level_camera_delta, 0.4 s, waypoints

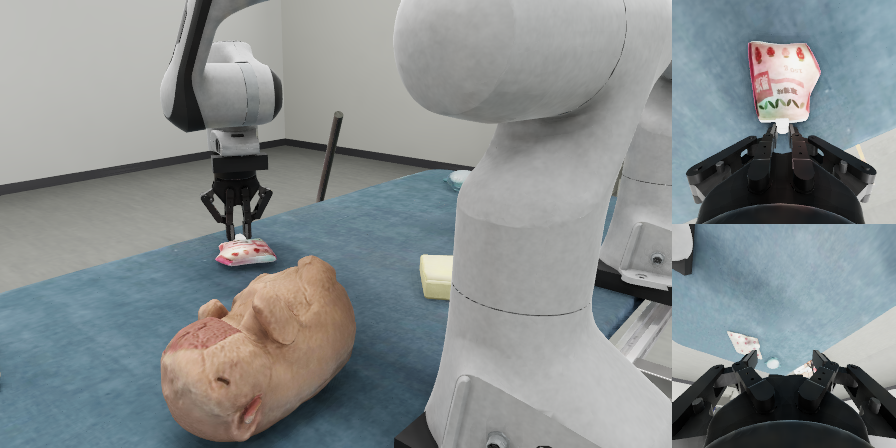R 223 87 979, 5 89 46, -99 0 10, 85. L -180 322 938, 0 100 0, -95 0 -32, 17. Camera 346, 0 31 95, 100 0 0

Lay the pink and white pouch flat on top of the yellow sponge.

R505490512501500500501 L500500500500500500483
